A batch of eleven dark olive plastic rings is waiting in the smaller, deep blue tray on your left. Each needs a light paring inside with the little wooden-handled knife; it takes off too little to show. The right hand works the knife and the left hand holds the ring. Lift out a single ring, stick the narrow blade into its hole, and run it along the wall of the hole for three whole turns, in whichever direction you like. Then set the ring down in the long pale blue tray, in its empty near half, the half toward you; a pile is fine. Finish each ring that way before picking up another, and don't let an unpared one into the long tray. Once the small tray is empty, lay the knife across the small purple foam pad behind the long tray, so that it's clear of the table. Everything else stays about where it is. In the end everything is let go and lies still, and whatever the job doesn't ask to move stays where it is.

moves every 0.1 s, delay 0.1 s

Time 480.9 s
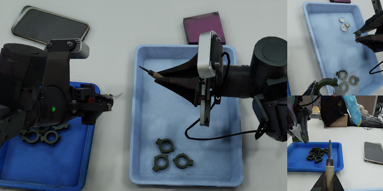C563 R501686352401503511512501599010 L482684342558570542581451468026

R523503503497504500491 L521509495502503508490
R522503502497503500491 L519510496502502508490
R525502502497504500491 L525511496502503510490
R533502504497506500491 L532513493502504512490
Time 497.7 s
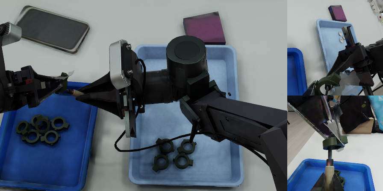C563 R467682342400506495495504600010 L463674346570555545570433474026

R505495504
R502497507
R500497509
R498500510
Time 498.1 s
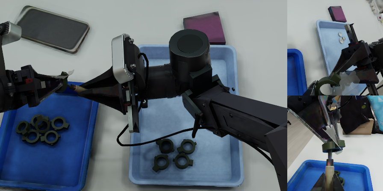C563 R468680343400506494494505600010 L463674346570555546570433474026

R496504509 L499502499
R494506507 L500502498
R494509505 L500501498
R494511503 L501500497
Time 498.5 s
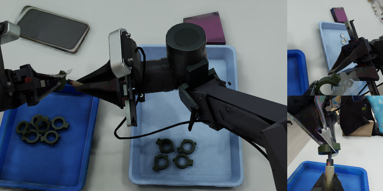C563 R466680345400506492492504600010 L462674347569556546571434475026

R493511500 L502499498
R495509497 L502498499
R497508494 L502498499
R500506493
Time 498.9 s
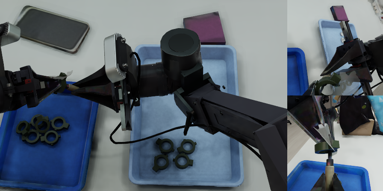C563 R464683344400506493493504600010 L462675346569556545570433475026

R502502493 L500498501
R504498493 L500497501
R505495494 L501498501
R506493497 L500499502
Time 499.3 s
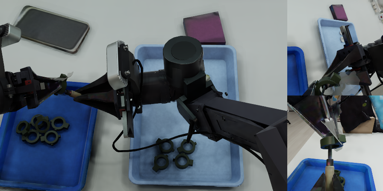C563 R466684342400506494495505600010 L462675346570556545570433475026

R507492500 L499500502
R506494503 L498501502
R505495505 L499501501
R502497507
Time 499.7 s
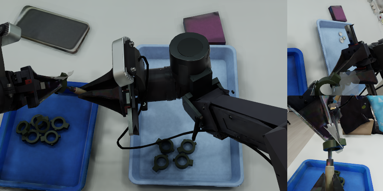C563 R468681342400506494494505600010 L462674346570555545570433474026

R500497509
R498500509
R496504509 L499503498
R494507507 L499503498
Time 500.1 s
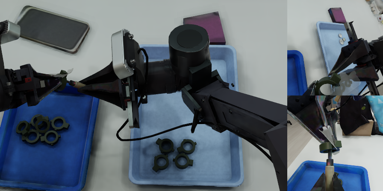C563 R467680344400506493493505600010 L462673347569555546570434474026

R493509506 L500502498
R493510503 L502501498
R494511500 L502500499
R495509497
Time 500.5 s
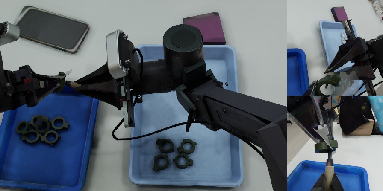C563 R465682345400506492492504600010 L462674346569556546571434475026

R497509494
R500507493
R502503492
R504498493 L500498501
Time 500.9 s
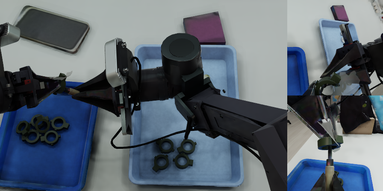C563 R465684343400506493494504600010 L462675346569556545570433476026

R505495494 L500498501
R506493497 L500499502
R507492499 L499499502
R506493503
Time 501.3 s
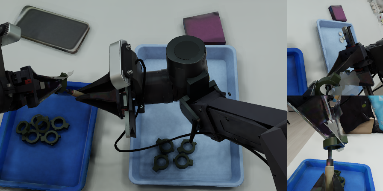C563 R467682342400506495495504600010 L462674346570555545570433474026

R505495505
R502497507
R500497509
R498500509
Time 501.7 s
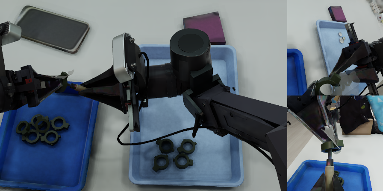C563 R468680343400506494494505600010 L462674346570555546570433474026

R496504509 L499502499
R494507507 L499502498
R493509506 L500501498
R493510503 L502500498
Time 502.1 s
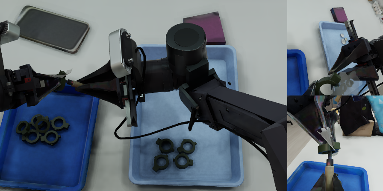C563 R466681345400506492492504600010 L462674347569556546571434475026

R494511500 L502499498
R496509497 L502499499
R497509494
R500506493
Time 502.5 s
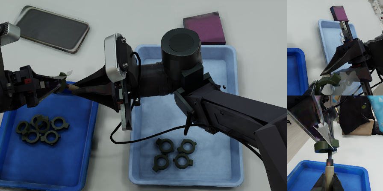C563 R464683344400506493493504600010 L462674346569556546570433475026

R502503492
R504499493 L500498501
R505495494 L500498501
R506493497 L500499502
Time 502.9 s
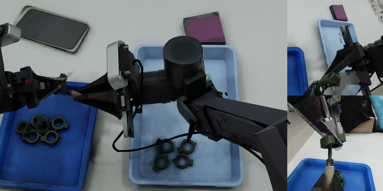C563 R466684342400506494495505600010 L462674346570556545570433475026

R506492499 L499499502
R506494503 L498500501
R505495505
R503497507
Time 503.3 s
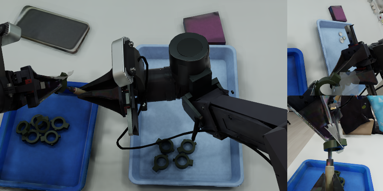C563 R468681342400506494494505600010 L462674346570555545570433474026

R501498508
R500499507
R500501505 L499503499
R500501503 L500503499
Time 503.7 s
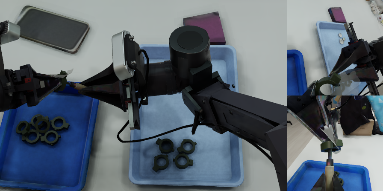C563 R468680343400506493493505600010 L462673346570555546570433474026

R500501503 L500503499
R500501504 L500503499
R500501504 L500503499
R500500502 L500502499
hold
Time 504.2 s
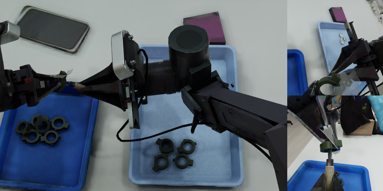C563 R467680344400506492492505600010 L462674346569555546570434474026

R501500502
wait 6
R498505499
R495510497
R501515498
R508518499
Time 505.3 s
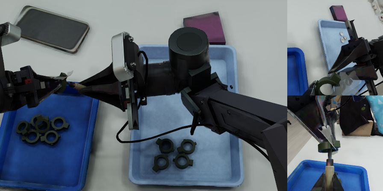C563 R467681344400505493493503600010 L462675346569556545570433475026

R521518501498501499491 L512501498502501503490
R531516502498502500491 L524505494502503506490
R523510499 L519503496502502505490
R521502497499500500491 L520504496503501506490
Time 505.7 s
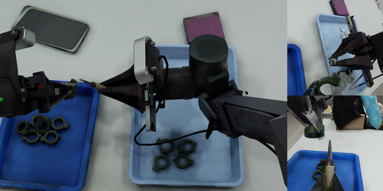C563 R476687348400505500500503600010 L467677344568560543573436473026

R524499495499500500491 L525508495504501508490
R532499499499502500491 L534509492504503509490
R521499498 L520504498503501506490
R519499497499500500491 L519504499503501506490
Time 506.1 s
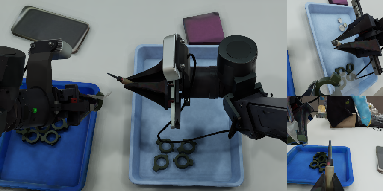C563 R487687350400505506506503600010 L477681340563566541577445469026

R523499496499501501491 L526505498504502508490
R532499499499503501491 L534508493504503509490
R520499498 L521504497503501505490
R518499497498500500491 L519503498503500506490
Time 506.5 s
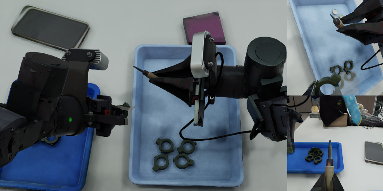C563 R498687353401504513513502599010 L487685337558571539581454464026

R523501497498501500491 L526505497503501508490
R533501500498503500491 L534508492503503509490
R520500499 L521505497502501505490
R517499497498500501491 L519504498503500505490
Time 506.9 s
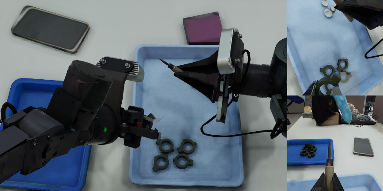C563 R509687356402504519520502598010 L497689334552576538584463459026

R522500497498500501491 L526505497503501507490
R532501500498503501491 L535508493503503509490
R520500498 L522504496502501506490
R517500497498500500491 L519505497503500506490
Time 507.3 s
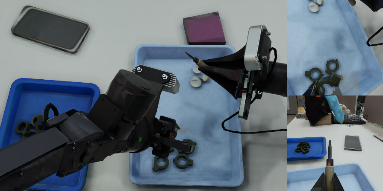C563 R520686358403503525525502597010 L507693331546581537585472455026

R522500498498501500491 L525508496503501507490
R532502501497503501491 L532512493503502509490
R518502499 L520506495502501505490
R510502497497499501491 L512512500503501505490
